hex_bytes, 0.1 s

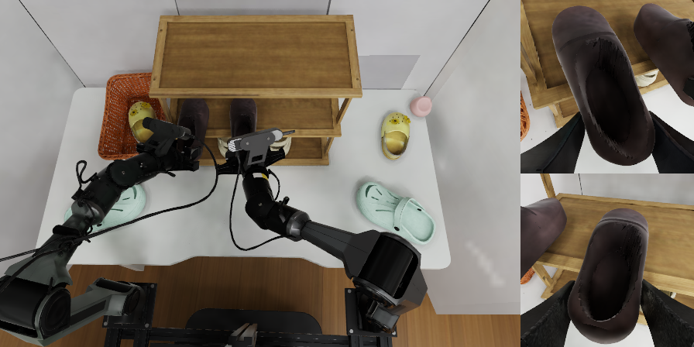R -48 782 390, -25 46 85, 96 3 27, 57. L -190 781 379, 43 68 59, 89 -21 -40, 57. Camera 1021, -1 93 37, 100 1 0

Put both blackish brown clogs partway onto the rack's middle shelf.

7CE80882D800800800D0E7DD7EB837800800800D0C
